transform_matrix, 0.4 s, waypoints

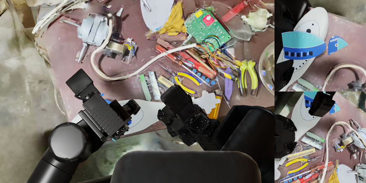R 266 -69 57, 44 25 -86, 50 -87 0, 0. L 256 67 40, -2 -6 -100, 47 -88 4, 72. Camera 146 40 1183, 16 -4 -99, -23 -97 0
right matrix: 0.747 0.495 0.443 0.266 0.428 -0.869 0.250 -0.069 0.509 0.003 -0.861 0.057; gripper: 0.000
left matrix: 0.883 0.469 -0.017 0.256 0.467 -0.882 -0.058 0.067 -0.042 0.043 -0.998 0.040; gripper: 0.072

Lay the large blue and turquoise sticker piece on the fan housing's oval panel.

right matrix: 0.752 0.496 0.435 0.262 0.432 -0.869 0.244 -0.071 0.498 0.004 -0.867 0.053
left matrix: 0.883 0.469 -0.018 0.256 0.468 -0.882 -0.055 0.068 -0.041 0.040 -0.998 0.034; gripper: 0.065
